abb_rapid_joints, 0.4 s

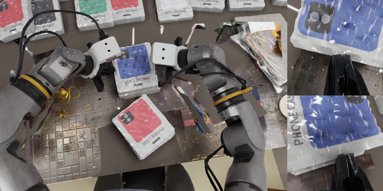R joints -60 -30 33 35 4 9 63, 391 -35 67, 27 65 -71, 95 -9 28, 0. L joints -90 53 -89 22 -66 34 -40, 368 76 65, 23 -52 -82, -90 -43 1, 0. Camera 101 -3 674, 30 0 -95, -1 -100 0
T_ROB_R: MoveAbsJ [-60.5,-29.8,33.4,34.7,4.0,9.4,62.5], vmax, fine, tool0;
T_ROB_R: g_MoveTo 0.0;
T_ROB_L: MoveAbsJ [-90.0,52.5,-89.1,21.9,-65.7,34.1,-40.4], vmax, fine, tool0;
T_ROB_L: g_MoveTo 0.0;

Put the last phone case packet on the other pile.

T_ROB_R: MoveAbsJ [-60.8,-28.3,34.7,39.7,2.5,5.6,61.9], vmax, fine, tool0;
T_ROB_L: MoveAbsJ [-88.0,52.7,-90.0,22.9,-64.5,31.3,-40.4], vmax, fine, tool0;
